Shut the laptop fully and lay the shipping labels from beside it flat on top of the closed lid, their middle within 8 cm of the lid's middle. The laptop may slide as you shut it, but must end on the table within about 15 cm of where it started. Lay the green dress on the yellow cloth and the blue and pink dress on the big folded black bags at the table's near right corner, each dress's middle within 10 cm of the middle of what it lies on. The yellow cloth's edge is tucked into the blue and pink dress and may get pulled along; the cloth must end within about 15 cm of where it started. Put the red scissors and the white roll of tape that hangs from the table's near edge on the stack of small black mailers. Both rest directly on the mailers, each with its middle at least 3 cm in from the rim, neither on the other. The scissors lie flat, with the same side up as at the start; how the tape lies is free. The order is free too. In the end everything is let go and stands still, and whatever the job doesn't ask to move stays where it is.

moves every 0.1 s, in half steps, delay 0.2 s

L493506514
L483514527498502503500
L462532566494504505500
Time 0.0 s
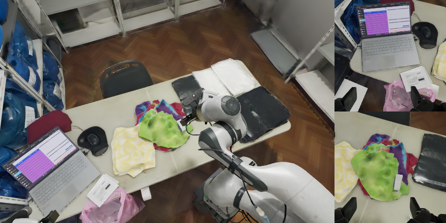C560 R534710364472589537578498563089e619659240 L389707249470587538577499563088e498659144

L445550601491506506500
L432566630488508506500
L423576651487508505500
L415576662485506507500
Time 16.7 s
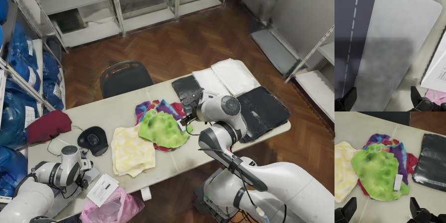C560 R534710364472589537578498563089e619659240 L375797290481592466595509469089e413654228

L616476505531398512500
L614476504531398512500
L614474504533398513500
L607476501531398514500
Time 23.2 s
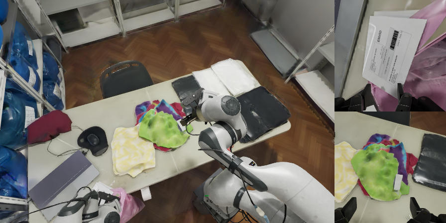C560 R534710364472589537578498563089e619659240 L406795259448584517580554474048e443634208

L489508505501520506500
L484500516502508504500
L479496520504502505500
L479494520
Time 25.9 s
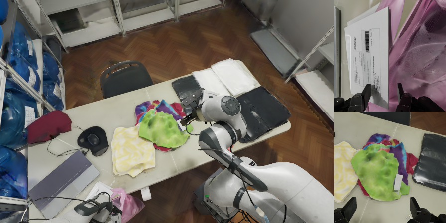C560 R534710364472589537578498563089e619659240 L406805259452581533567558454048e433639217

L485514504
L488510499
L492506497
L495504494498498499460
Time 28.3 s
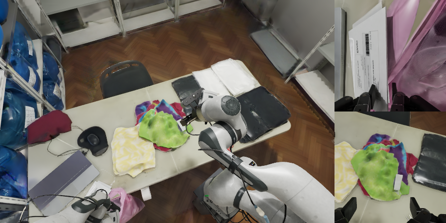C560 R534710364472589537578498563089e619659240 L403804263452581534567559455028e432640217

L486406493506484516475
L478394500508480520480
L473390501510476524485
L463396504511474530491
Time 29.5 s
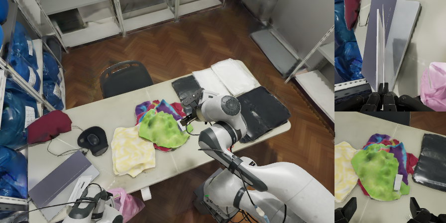C560 R534710364472589537578498563089e619659240 L389777270425560528557580481004e449632203

L502484494
L503484495
L503488495
L502492494
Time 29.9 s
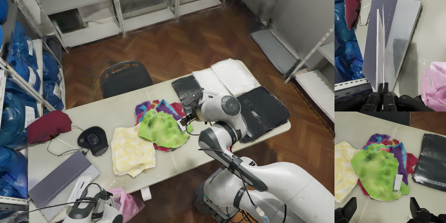C560 R534710364472589537578498563089e619659240 L389776270425560527556580481004e450632202

L502496494
L499500494
hold
hold
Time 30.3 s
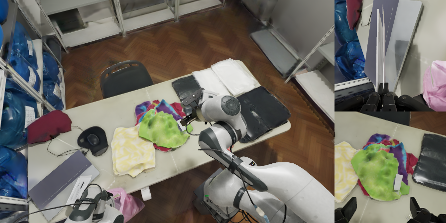C560 R534710364472589537578498563089e619659240 L389775270424559527555581480004e451632201

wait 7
L483504507500498500495
L467506516500496500495
L426512534500492500495
L389522552500490500495
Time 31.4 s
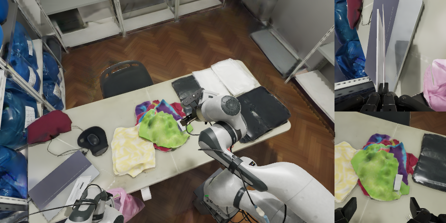C560 R534710364472589537578498563089e619659240 L389774269423558527555581481004e451632201

L354532564498486499495
L333544572497484498495
L338552573498484496495
L351558572498486496495
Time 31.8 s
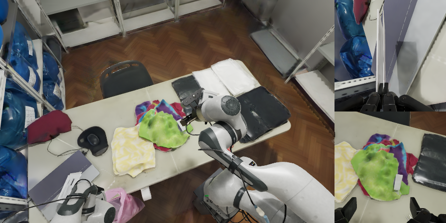C560 R534710364472589537578498563089e619659240 L377773274421556524554583485004e446633205

L394572558498494496495
L433580544
L468574532
L485560521
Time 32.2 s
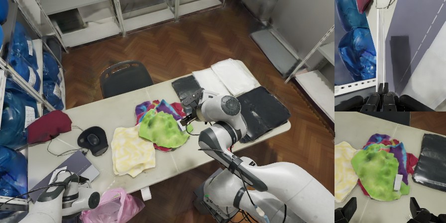C560 R534710364472589537578498563089e619659240 L354777282419556516555583489004e430640216

L493540517503502499540
L494522515506500499540
L495512514506500499540
L498508513506502499535
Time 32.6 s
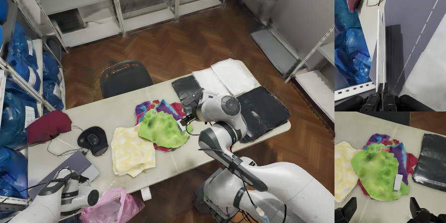C560 R534710364472589537578498563089e619659240 L351785283420558515556582487010e424644221

L499510512506502499526
L499510512506502499517
L500510510504500498508
L500510507
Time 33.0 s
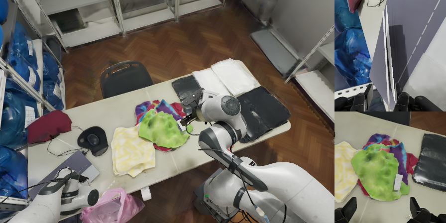C560 R534710364472589537578498563089e619659240 L351785284419557515556582487041e424645222

L499508504
L501504503
hold
hold
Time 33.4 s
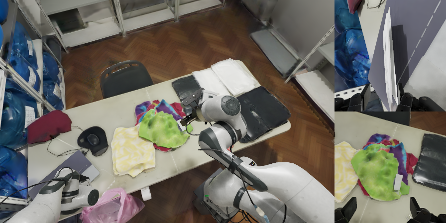C560 R534710364472589537578498563089e619659240 L351786285420557516556582488049e423645223

hold
hold
L498504499499500497500
L497512501498500492500
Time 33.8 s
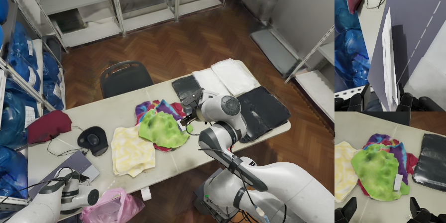C560 R534710364472589537578498563089e619659240 L351787285420558516556582489049e423646223

L503526499496502478500
L506540499492502465500
L505544496489502456500
L505542493486500449500
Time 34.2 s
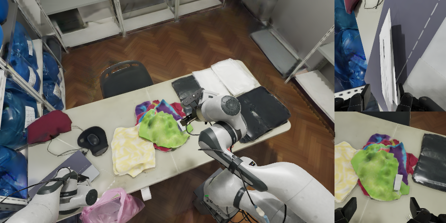C560 R534710364472589537578498563089e619659240 L351788285423562517561579489049e422646222

L506536495484500445500
L508530498485500444500
L512524501488502450500
L515520503491504460500
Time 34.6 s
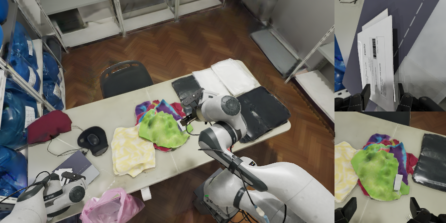C560 R534710364472589537578498563089e619659240 L353794284441580512579560485049e417647220

L527506499494504474500
L541494497496504488500
L547446496498500499500
L550402491499496509500
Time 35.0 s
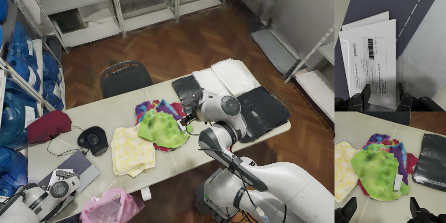C560 R534710364472589537578498563089e619659240 L354796284458590508589543484049e415647218

L546354483500492517500
L541322472499488523500
L538338466497488522500
L534368461495490518500
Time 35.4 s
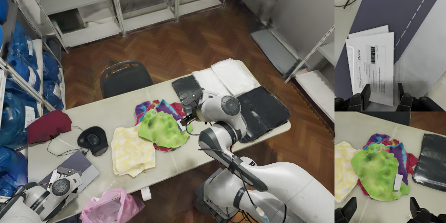C560 R534710364472589537578498563089e619659240 L359786287456589510588545487049e421643215

L530420460494494513500
L523460463494496505500
L518488466492498502500
L514498473493498500500
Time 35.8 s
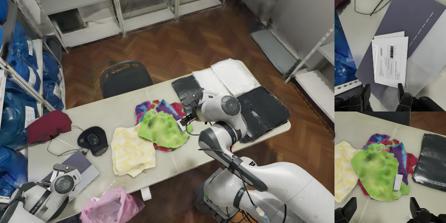C560 R534710364472589537578498563089e619659240 L361768286448585509584553491049e436635207

L512498479493498500500
L510496482
L509492487
L507490490
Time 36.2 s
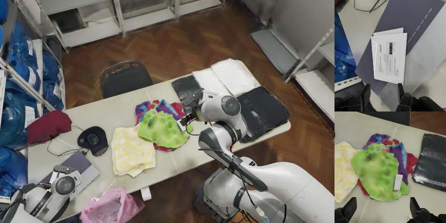C560 R534710364472589537578498563089e619659240 L363768284448585507584553491049e438634205

L505492493
L501494496
hold
hold
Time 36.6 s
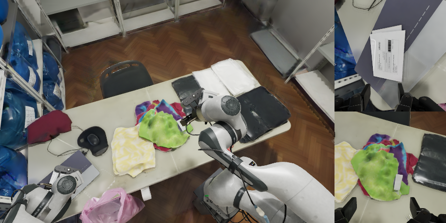C560 R534710364472589537578498563089e619659240 L364767283447585506584553490049e439634204

hold
L499504502
L501504503
L501504503
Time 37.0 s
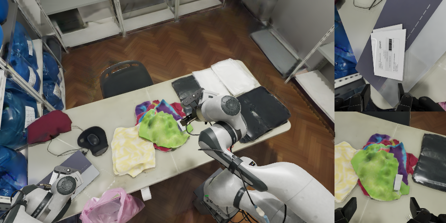C560 R534710364472589537578498563089e619659241 L364766282447585505584553490049e440634204

L501504503
L501504503
L501504503
L501504503
R491514506498494496500 L499504502
R482530512497488493500 L499504502
R460568530493472485494 L499504502
R437600546489458480494 L499502502
R419632561485446473491
R410650571483440469495 L498500503
R405654581481438465491 L498500503
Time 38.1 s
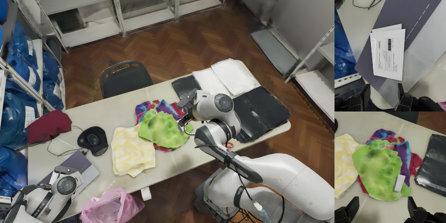C560 R529718366473591531569495573082e616652249 L364767282447585505584553490049e440634204

R405654588482438463495 L498500503
R405654592483438461492 L498500503
R402654593485438463495 L498500503
R401652590485440465491 L498498503
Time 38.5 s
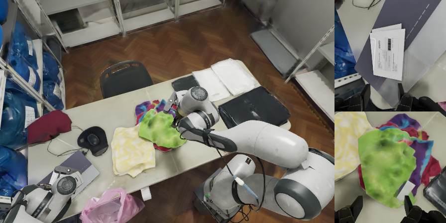C560 R517739374480597515542494591073e601636276 L364767282447585505584553490049e440634204

R404648589486442468500 L498498503
R421620576489452473494 L499498504
R438592564492464480500 L499500504
R460552543495478487500
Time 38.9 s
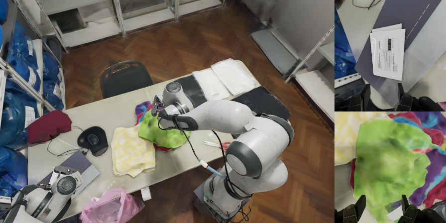C560 R505760383493600503513498599064e573632300 L364767282447585505584553490049e440634204

R476520525496488495500
R486500510496494499500
R491490499
R493490495
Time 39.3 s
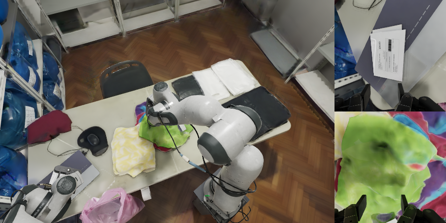C560 R500771390501600502501498600062e556637309 L364767282447585506584553490049e440634204

R495492494
R496494495
R498496496
hold
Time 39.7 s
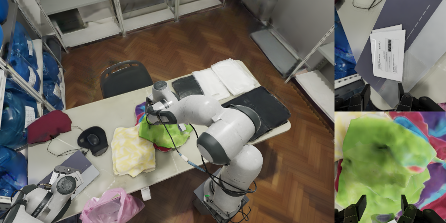C560 R499770391500600500500500600062e556637309 L364767282447585506584553490049e440634204

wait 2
R503506499
R503514499500496500500
R508532503500492500500
R510550507501490498500
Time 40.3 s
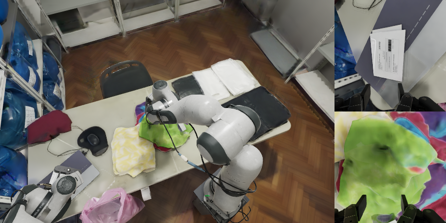C560 R498770390500600499499501600062e556638310 L364767282447585506584553490049e440634204

R512560508503490499500
R511564512503492499500
R508558513
R505548511
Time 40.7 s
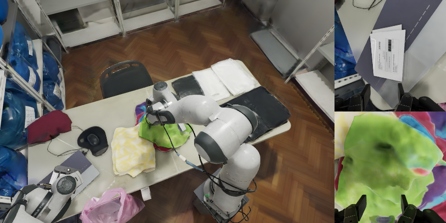C560 R499774390500600498495502600062e554639311 L364767282447585506584553490049e440634204

R500540510
R499536509
R499530509
R500530507
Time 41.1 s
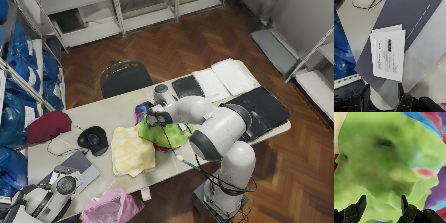C560 R500779390501600498493502600062e551640313 L364767282447585506584553490049e440634204

R500528507
R502528508
R502526508504500501460
R503526507504500501460
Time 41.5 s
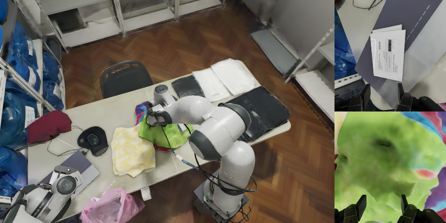C560 R500780390500600498493502600062e550641313 L364767282447585506584553490049e440634204

R502528504504500501460
R503530495501500498460
R505530486499500497460
R506528492499500497469
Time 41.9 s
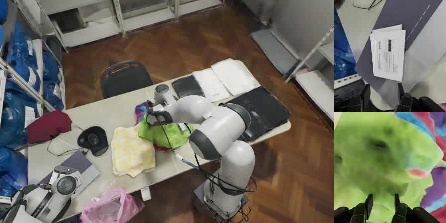C560 R499780393499600500493500600035e550641313 L364767282447585506584553490049e440634204

R506526499501500498479
R507522507501502498488
R507520507503502499490
R507520507503502499490
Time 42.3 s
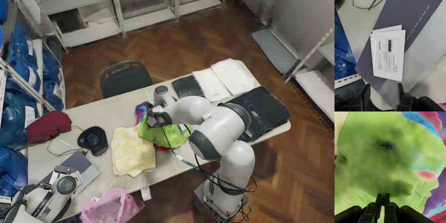C560 R499781390500600499492501600010e550641313 L364767282447585506584553490049e440634204

R507520507503502499490
R507520507
R507520507
R507520507
R507520507
R507520507
R507520507
R507520507
R507520507
R507518507
R507518507
R507520507
R507520507
R507518507
R507518507
R507518507
R507518507
R507518507
R507510507
R505502506
R504480505
R502458501
R502424501
R501394498
R503360499
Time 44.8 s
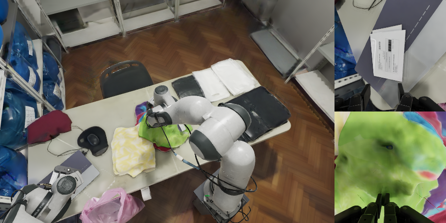C560 R499780390499600499491501600009e551640313 L364767282447585506584553490049e440634204

R504338501
R501330498
R498334492
R483354479
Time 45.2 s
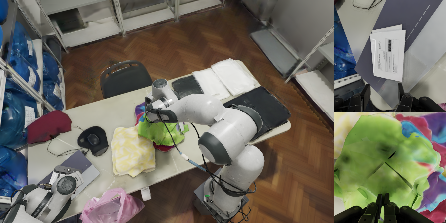C560 R498765390500600499491501600009e558637308 L364767282447585506584553490049e440634204

R468372468
R441402452
R424422441503504495491
R404446429503504495491
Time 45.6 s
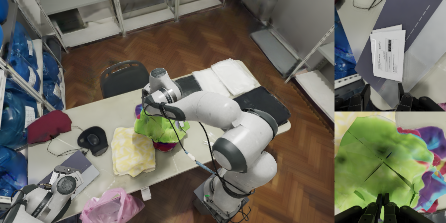C560 R494745387498600498492501600009e566633303 L364767282447585506584553490049e440634204

R389462421503504495491
R380472417503504495491
R374480418503504495491
R370484420503506495491
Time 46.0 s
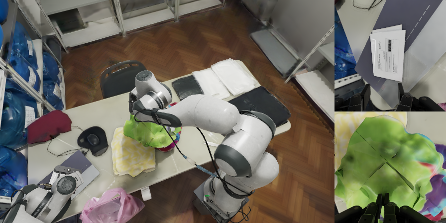C560 R479739375498600498491502600009e565633300 L364767282447585506584553490049e440634204

R368486421502506497491
R371490426502506497491
R377496432502506497491
R395512444501506498491
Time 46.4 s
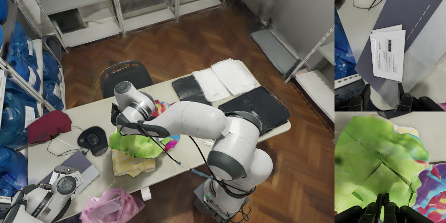C560 R460739361499600499490501600009e557635300 L364767282447585506584553490049e440634204

R411528456501506498491
R437552476501506498491
R454568490503506499491
R467584502503506502491
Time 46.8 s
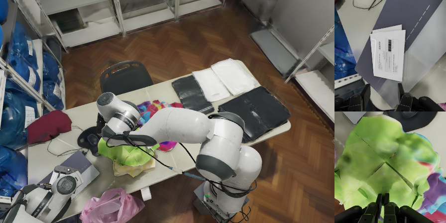C560 R446744350500600499490501600009e548638301 L364767282447585506584553490049e440634204

R478592507503506502491
R487586505503506502491
R491578503503506502491
R493558503502506504491
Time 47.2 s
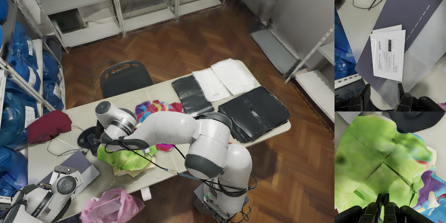C560 R442758349501600499491502600009e540643303 L364767282447585506584553490049e440634204

R493544503502506504491
R494526501502506504491
R496516502502504504491
R497504501502504504536
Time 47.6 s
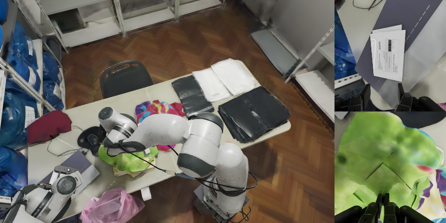C560 R441770349502600499491501600009e535646304 L364767282447585506584553490049e440634204

R499498502502504504536
R499496502502504504535
R501496503503504502525
R501494503503504502517
